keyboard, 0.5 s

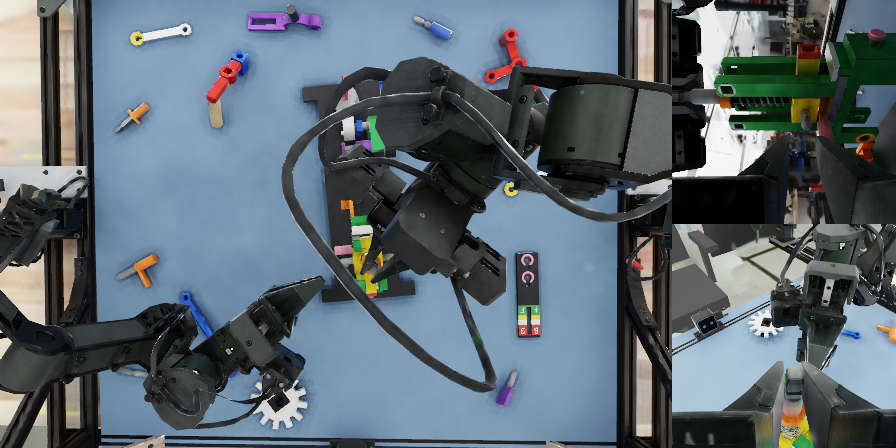R 26 439 -54, -54 50 -68, -78 0 62, 9. L -45 547 -89, 80 -1 60, 0 100 0, 16. Camera 697, -3 100 -2, 100 3 0

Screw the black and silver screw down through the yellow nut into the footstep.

R> f4 x9 L> x1
